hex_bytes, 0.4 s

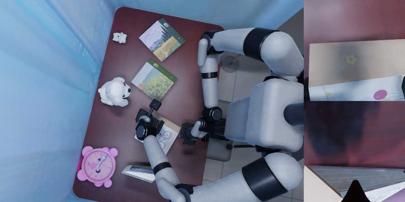R 133 1049 -23, -45 89 -11, -13 -19 -97, 0. L 4 1041 56, 35 93 12, 83 -24 -51, 89. Camera 1085, -1 99 15, 100 1 0

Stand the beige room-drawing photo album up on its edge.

83C80E7EA7FD8027F6FFF85E8B46D18C67C1843000
